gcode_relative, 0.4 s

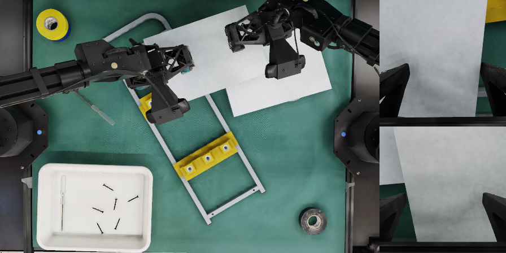R 228 -126 95, -8 21 -98, -29 93 22, 70. L 155 64 91, 7 -19 -98, -33 92 -20, 70. Camera 33 20 884, -2 -2 -100, 2 -100 2

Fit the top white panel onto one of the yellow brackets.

T1 G91 G1 X9.0 Y55.0 Z0.9 A0.3 B-0.1 C4.1 S69.7
T2 G91 G1 X1.2 Y49.5 Z-1.6 A0.0 B0.1 C4.0 S70.2
